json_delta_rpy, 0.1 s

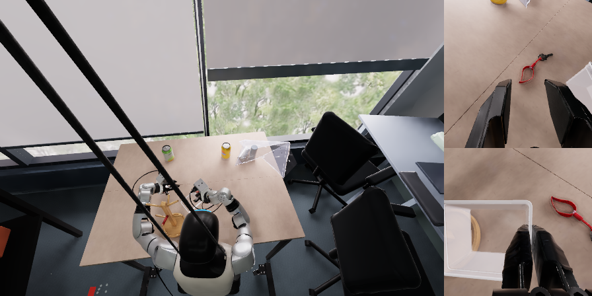R 311 83 114, 37 64 -68, 77 -62 -16, 2. L 360 198 142, 52 -71 -48, -74 -66 17, 31. Camera -122 -58 1010, 65 2 -76, 4 -100 1

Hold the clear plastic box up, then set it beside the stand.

{"right": {"position": {"x": 5.5, "y": 9.5, "z": -0.5}, "rotation": {"roll": 0.2, "pitch": 0.3, "yaw": -1.0}, "grip": 0.00}, "left": {"grip": 0.37}}
